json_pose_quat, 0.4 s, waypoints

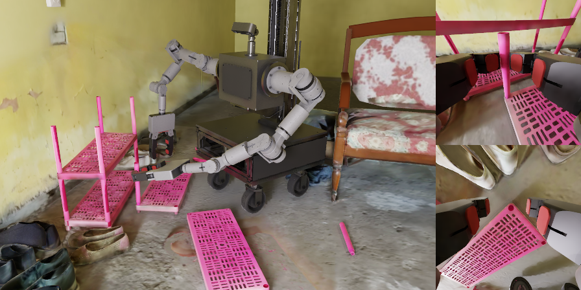R 222 -658 96, 5 -5 -100, -99 -11 -4, 106. L 577 -194 227, 48 -84 -26, -87 -48 -7, 2. Camera 1239 1547 1042, -52 -78 -34, -83 56 0
{"right": {"position": [0.222, -0.658, 0.096], "rotation": [0.001, 0.745, -0.666, 0.034], "gripper": 0.106}, "left": {"position": [0.577, -0.194, 0.227], "rotation": [0.284, 0.672, -0.424, 0.537], "gripper": 0.002}}

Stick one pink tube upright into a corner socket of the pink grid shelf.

{"right": {"rotation": [0.001, 0.745, -0.667, 0.034]}, "left": {"position": [0.577, -0.194, 0.224], "rotation": [0.285, 0.670, -0.423, 0.539], "gripper": 0.000}}
